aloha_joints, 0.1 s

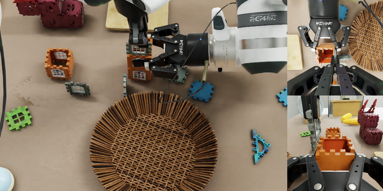R joints -1 34 21 -110 93 118 -143, 568 38 78, 3 98 -17, 100 -3 -1, 55. L joints -18 17 -18 -98 0 116 58, 540 25 156, -1 -12 -99, -100 2 1, 6. Camera -7 2 867, 50 2 -86, 4 -100 0
[-0.318, 0.293, -0.318, -1.711, 0.003, 2.032, 1.005, 0.07, -0.018, 0.589, 0.358, -1.924, 1.618, 2.065, -2.500, 0.63]

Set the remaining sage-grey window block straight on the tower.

[-0.320, 0.299, -0.317, -1.721, 0.009, 2.052, 1.003, 0.00, -0.018, 0.589, 0.358, -1.924, 1.618, 2.065, -2.500, 0.19]
